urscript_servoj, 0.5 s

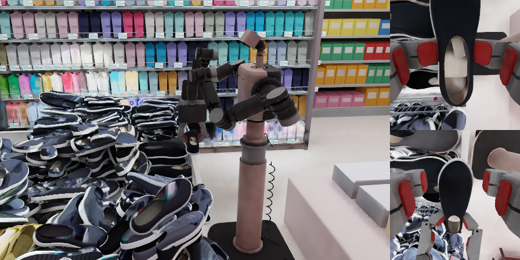R joints -23 110 -145 95 57 -122 2, 353 -88 355, 10 18 -98, -99 2 -10, 106. L joints -148 -108 139 -87 -52 112 12, 361 42 313, -3 -35 -94, -100 6 1, 23. Camera 525 1774 1015, -10 -93 -34, -99 10 0
servoj([-0.4051, 1.9125, -2.5305, 1.6657, 0.9870, -2.1244, 0.0430]) # right
rq_move(0) # right
servoj([-2.5904, -1.8920, 2.4228, -1.5193, -0.9101, 1.9465, 0.2062]) # left
rq_move(200) # left

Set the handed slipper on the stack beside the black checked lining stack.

servoj([-0.4587, 1.9200, -2.5850, 1.6135, 0.9363, -2.0692, 0.0085]) # right
rq_move(1) # right
servoj([-2.6528, -1.9289, 2.4066, -1.4627, -0.9279, 1.9537, 0.1916]) # left
rq_move(250) # left
